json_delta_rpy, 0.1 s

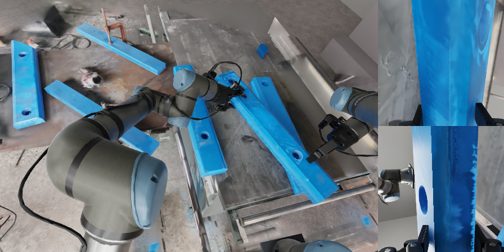R 294 -513 144, -31 85 -43, 14 -41 -90, 52. L 597 -346 145, 7 -85 -53, 18 -51 84, 59. Camera 94 30 799, 52 -18 -84, -19 -98 9

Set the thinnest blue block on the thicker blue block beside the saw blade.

{"right": {"position": {"x": 16.6, "y": 13.8, "z": 2.1}, "rotation": {"roll": 0.0, "pitch": -0.1, "yaw": -0.6}, "grip": 0.14}, "left": {"position": {"x": 18.0, "y": 10.9, "z": 2.2}, "rotation": {"roll": 0.1, "pitch": 0.1, "yaw": -0.8}, "grip": 0.24}}
